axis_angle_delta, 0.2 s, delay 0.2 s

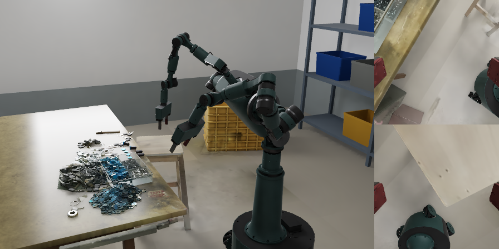R 522 -593 -54, 3 -7 -100, -66 -75 3, 86. L 656 199 135, 27 -42 -87, -84 -55 0, 86. Base. Camera 1119 1710 817, -30 -89 -34, -95 31 0

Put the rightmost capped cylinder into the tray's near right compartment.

right position: 6.4 3.9 5.3; rotation: -0.41 -0.24 -0.88 8.8
left position: 0.0 0.0 0.0; rotation: -0.97 -0.07 -0.25 0.1; gripper: 8.5
